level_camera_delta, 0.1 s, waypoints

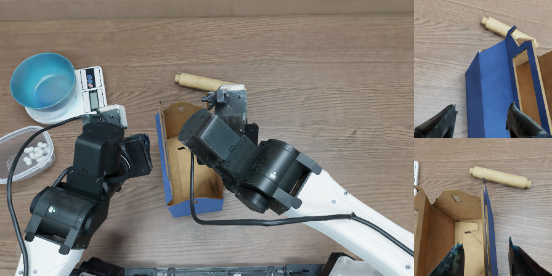R 13 602 255, -18 70 69, 98 13 13, 31. L -148 644 236, 16 71 69, 95 -29 8, 36. Camera 900, -1 93 36, 100 1 0

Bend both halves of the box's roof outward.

R537507503496495508501 L533476505503491502501
